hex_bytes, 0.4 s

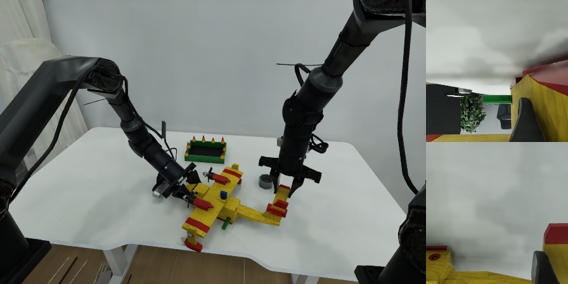R 185 411 429, -1 100 0, 89 1 -46, 30. L -45 476 474, 73 58 -37, 45 -1 89, 44. Camera 511, 0 52 85, 100 0 0

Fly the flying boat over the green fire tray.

7AE7FC7E580C88F836BC9800800800800800800FF9
